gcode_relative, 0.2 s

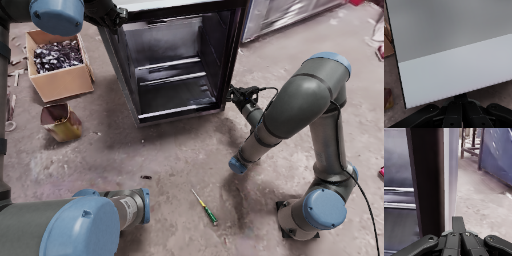R 561 -147 176, 92 32 -21, 33 -94 0, 0. L 441 277 548, 43 -1 -90, -1 -100 0, 1. Camera -143 47 938, 53 -1 -85, 0 -100 1

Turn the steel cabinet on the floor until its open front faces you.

T1 G91 G1 X-1.4 Y0.9 Z0.0 A0.0 B0.0 C-0.3 S0.0
T2 G91 G1 X-0.4 Y1.1 Z-1.5 A0.0 B0.2 C-0.4 S0.6
